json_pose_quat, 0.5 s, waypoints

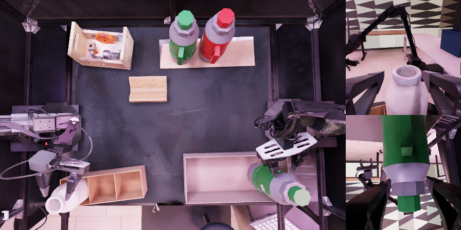R -139 -325 235, -73 -22 -64, 29 -96 0, 50. L -200 342 240, -98 20 -1, 20 98 0, 57. Camera -13 -3 857, 7 0 -100, -2 -100 0
{"right": {"position": [-0.139, -0.325, 0.235], "rotation": [0.059, 0.897, 0.131, -0.418], "gripper": 0.050}, "left": {"position": [-0.200, 0.342, 0.240], "rotation": [0.699, -0.075, -0.708, -0.071], "gripper": 0.057}}

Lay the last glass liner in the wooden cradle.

{"right": {"position": [-0.110, -0.316, 0.175], "rotation": [0.061, 0.897, 0.134, -0.418], "gripper": 0.043}, "left": {"position": [-0.199, 0.342, 0.240]}}
